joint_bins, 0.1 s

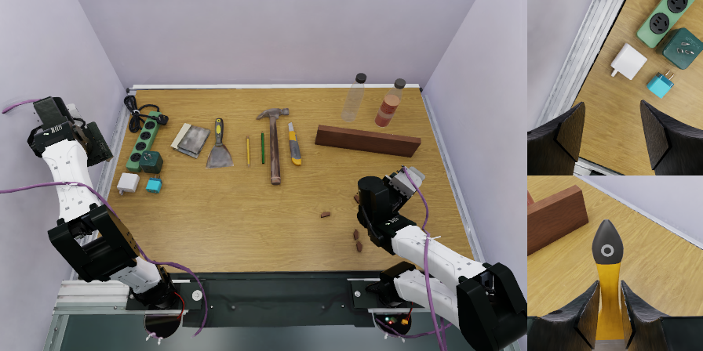R joints 25 58 18 10 70 29, 265 -352 126, 67 -73 -17, -74 -67 -1, 20. L joints 30 88 84 -52 0 0, 316 491 193, 48 28 -83, 51 -86 0, 57. Camera -163 35 942, 50 0 -87, -1 -100 0

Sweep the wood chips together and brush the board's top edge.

133 130 133 107 133 146 0 128 128 128 128 128 128 174
